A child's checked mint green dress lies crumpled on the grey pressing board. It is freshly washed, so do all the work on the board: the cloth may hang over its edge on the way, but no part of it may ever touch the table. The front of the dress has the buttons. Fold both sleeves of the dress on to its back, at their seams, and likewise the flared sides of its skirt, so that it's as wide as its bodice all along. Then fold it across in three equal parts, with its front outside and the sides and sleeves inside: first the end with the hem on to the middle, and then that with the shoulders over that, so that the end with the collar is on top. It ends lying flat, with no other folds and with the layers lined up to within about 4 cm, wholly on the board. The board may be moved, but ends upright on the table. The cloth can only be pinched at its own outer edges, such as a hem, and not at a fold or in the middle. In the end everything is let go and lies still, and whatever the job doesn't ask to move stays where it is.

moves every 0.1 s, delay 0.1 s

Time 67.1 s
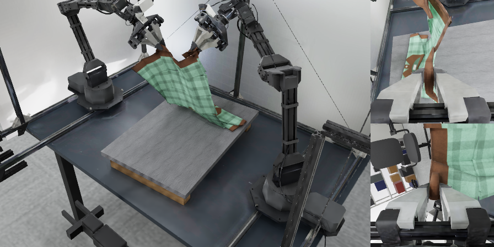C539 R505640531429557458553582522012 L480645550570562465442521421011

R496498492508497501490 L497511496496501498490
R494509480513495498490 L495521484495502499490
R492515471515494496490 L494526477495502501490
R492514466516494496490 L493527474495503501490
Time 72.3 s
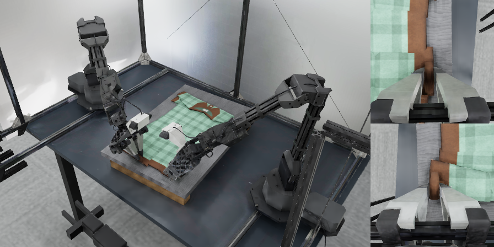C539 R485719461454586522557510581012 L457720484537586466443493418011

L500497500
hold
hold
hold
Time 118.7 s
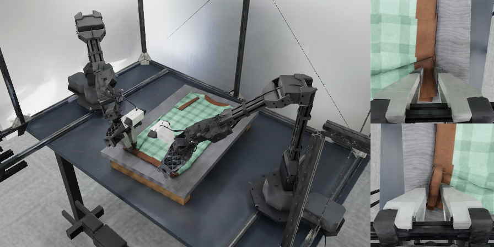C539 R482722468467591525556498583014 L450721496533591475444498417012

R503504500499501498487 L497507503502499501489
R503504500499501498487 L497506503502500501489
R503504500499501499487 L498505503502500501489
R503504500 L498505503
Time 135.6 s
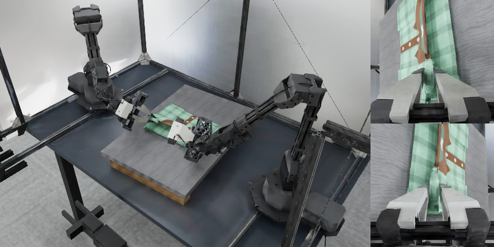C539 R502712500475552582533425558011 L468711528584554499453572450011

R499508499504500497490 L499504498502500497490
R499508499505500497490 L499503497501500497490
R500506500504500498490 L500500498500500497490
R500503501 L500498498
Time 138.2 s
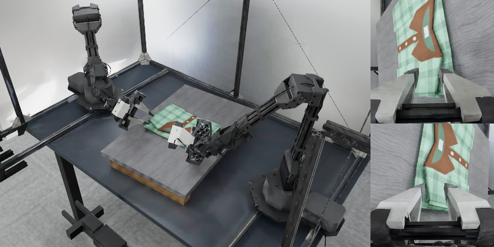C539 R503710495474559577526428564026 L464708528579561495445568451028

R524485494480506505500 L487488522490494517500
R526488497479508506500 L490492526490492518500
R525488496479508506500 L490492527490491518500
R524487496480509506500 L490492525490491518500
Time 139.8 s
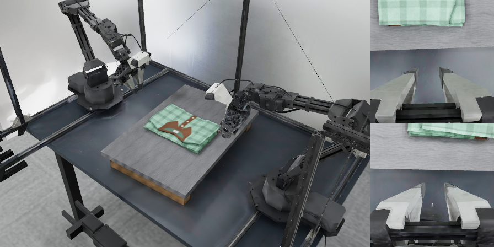C539 R533699489478595523553492585026 L452696556530594483442504419028

R502490502495503504500 L499499505498498505500
R501491503496503503500 L500500504498498505500
R498492503498501503500 L501501501498499503500
R496493504 L503501499
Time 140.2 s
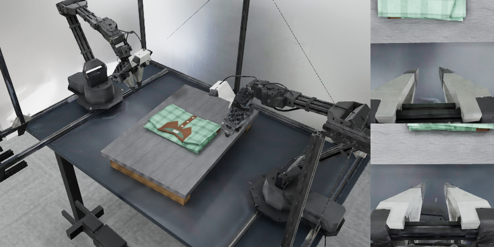C539 R535698488477596518555498584026 L451695559526595481444499417028

R496493504 L503501498
R496494505 L503501497
R495494505 L503501497
R496495504 L503502497
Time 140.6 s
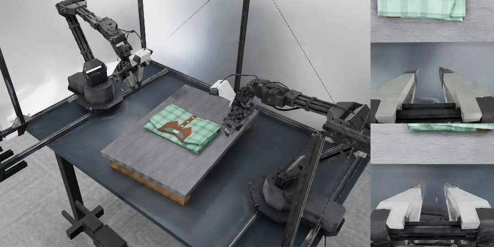C539 R534697489476595518555498584026 L451695559525595481444498417028

R498498502 L503502498
L503501498
L502500499
hold
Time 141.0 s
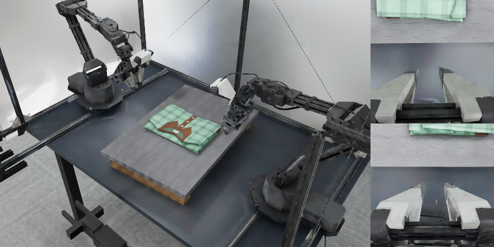C539 R534697489475595518555498584026 L451696558525595481444498417028

L501498499
hold
hold
hold
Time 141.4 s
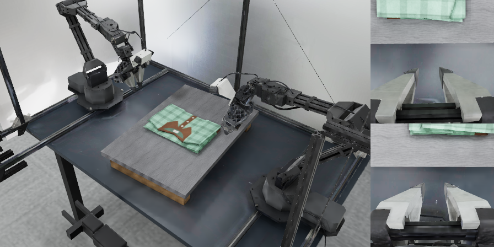C539 R534697489475595518555498584026 L451696558525595481444498417028

hold
hold
hold
hold
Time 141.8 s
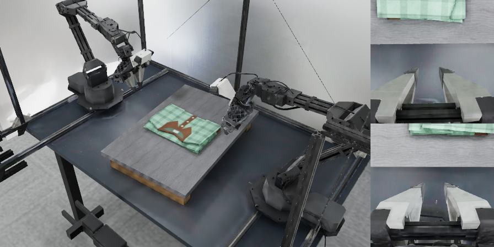C539 R534697489475595518555498584026 L451696558525595481444498417028

hold
hold
hold
hold
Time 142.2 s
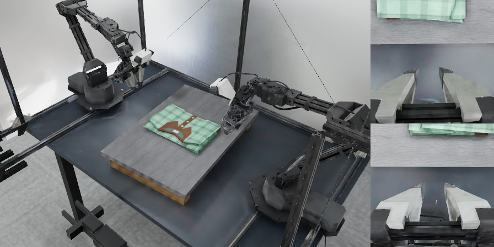C539 R534697489475595518555498584026 L451696558525595481444498417028

done
